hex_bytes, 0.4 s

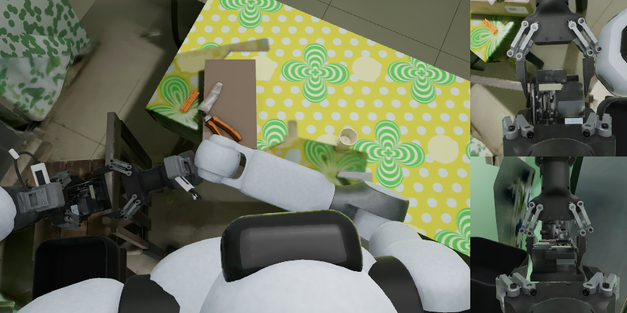R -312 890 209, -95 23 -21, -26 -23 94, 89. L -335 899 208, 20 94 29, 25 24 -94, 75. Camera 1736, 0 95 32, 100 0 0

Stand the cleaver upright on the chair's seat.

7F880250B7C180180C00059967980D7FA88E6FB529
